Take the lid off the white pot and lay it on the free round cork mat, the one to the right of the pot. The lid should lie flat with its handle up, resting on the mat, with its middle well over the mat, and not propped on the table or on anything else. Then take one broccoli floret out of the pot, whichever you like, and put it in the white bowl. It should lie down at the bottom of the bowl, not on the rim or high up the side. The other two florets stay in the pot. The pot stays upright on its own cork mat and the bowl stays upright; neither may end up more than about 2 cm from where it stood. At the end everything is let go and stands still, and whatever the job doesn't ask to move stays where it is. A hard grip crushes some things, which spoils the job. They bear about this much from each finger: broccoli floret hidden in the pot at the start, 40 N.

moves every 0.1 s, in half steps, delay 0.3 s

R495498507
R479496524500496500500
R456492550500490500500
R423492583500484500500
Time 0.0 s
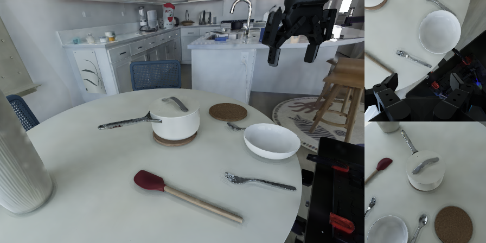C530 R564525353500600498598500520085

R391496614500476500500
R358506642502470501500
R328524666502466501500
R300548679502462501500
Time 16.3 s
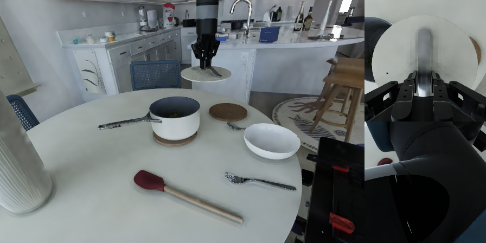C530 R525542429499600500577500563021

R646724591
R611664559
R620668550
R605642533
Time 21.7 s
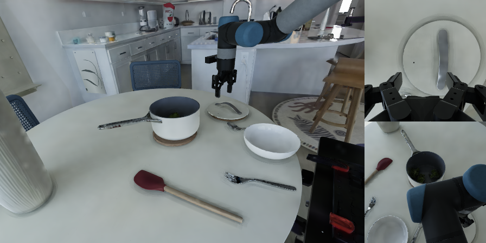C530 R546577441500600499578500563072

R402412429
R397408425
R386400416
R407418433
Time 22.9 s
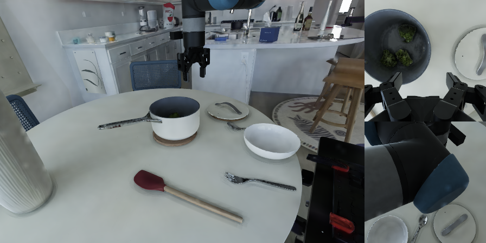C530 R512549415501600500578500563072

R489480494
R494484498
R496486499
R497488501
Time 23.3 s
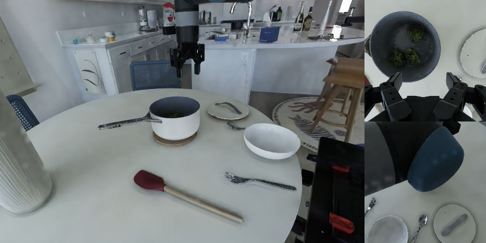C530 R507546412501600500578500563072

R499492502
R499496502
hold
hold
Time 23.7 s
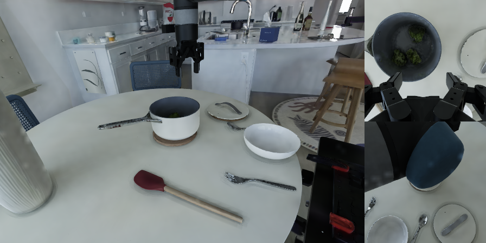C530 R507544411500600500578500563072

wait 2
R499508502
R491522507504502499500
R479544516510506501500
R468570525516512504500
R455598531521518506500
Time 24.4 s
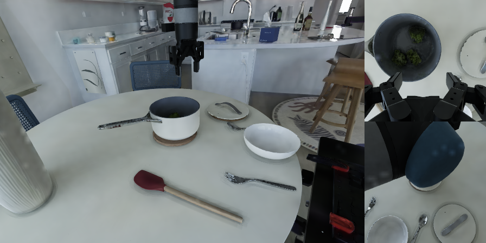C530 R506543412500600500578500563072

R448618532526522509500
R442634532531526513500
R441642528533528516500
R444644520534530518500
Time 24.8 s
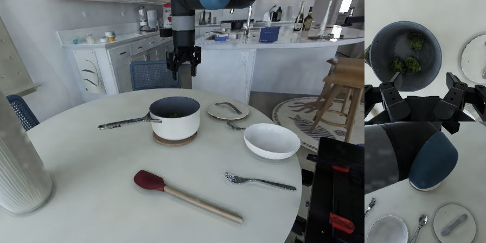C530 R503550415499600507581497559072

R449640511533532520500
R456632503533530520500
R463620495529528521500
R471604492525526520500
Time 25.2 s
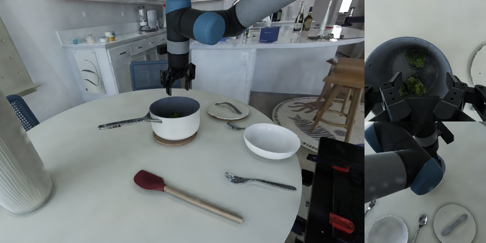C530 R496565419494598521587495549072

R481586489519522518500
R487564489515516512500
R495544490510510508500
R499530491505506504500
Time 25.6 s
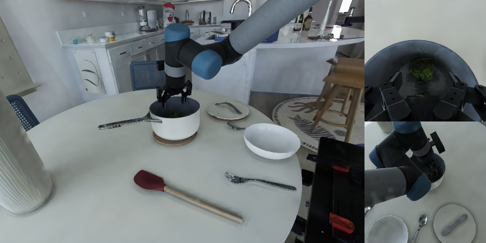C530 R490578419488593535593498538072

R500522494
R502516494
R502514494
R502512494
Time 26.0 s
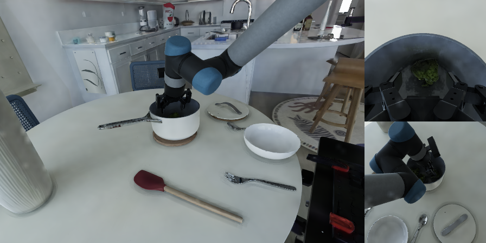C530 R489583419486591540595500532072

R501508496
R501504498
hold
hold
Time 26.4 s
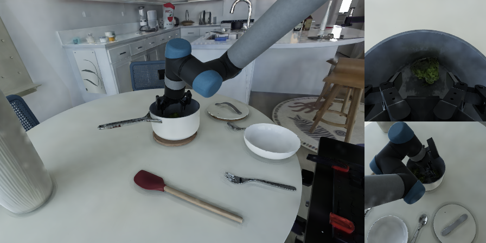C530 R489585418486591540595500532072

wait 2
R498508506
R496520511
R496530518
R495532519
R494534523
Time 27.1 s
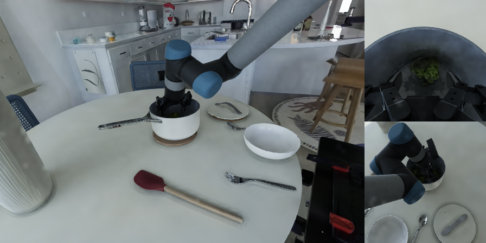C530 R489586418487591540595500532072

R494536523
R493538525
R494534523
R494528521
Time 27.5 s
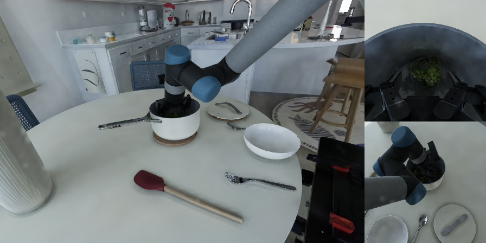C530 R489590419487591540595500532072

R495522519
R496514516
R497510514
R498504512502500501460
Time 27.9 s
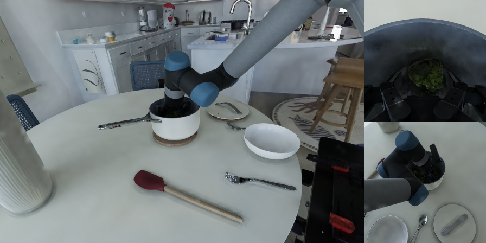C530 R488595421487591540595500532072

R499502510502500501460
R499498508502500501460
R499498508
R499496508502500501460
